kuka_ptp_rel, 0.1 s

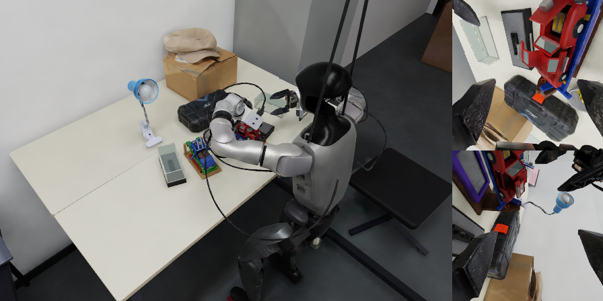R joints -30 -68 16 25 -53 -68 -25, 305 -162 151, 46 87 -16, -1 19 98, 82. L joints -97 50 -76 10 7 -31 -49, 324 -13 158, 20 -53 -82, -4 84 -55, 82. Camera -321 718 961, 50 -50 -71, -70 -71 0

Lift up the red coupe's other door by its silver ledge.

R: GRIP(81.8)
L: PTP_REL {A1 0.04, A2 0.07, A3 0.00, A4 -0.12, A5 0.01, A6 0.07, A7 0.01}
L: GRIP(82.0)
